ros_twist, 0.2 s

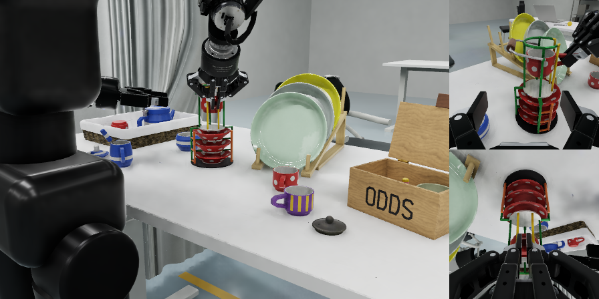R 399 2 155, 42 49 -76, -77 64 0, 9. L 372 131 153, 76 -63 -13, -64 -77 0, 85. Camera -315 -654 304, 73 64 -26, 66 -75 0

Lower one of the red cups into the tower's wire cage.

right_twist: {linear: {x: -0.002, y: 0.002, z: -0.102}, angular: {x: 0.00, y: 0.00, z: 0.00}}
right_gripper: {position: 0.000}
left_twist: {linear: {x: 0.000, y: 0.000, z: 0.000}, angular: {x: 0.00, y: 0.00, z: 0.00}}
left_gripper: {position: 0.085}
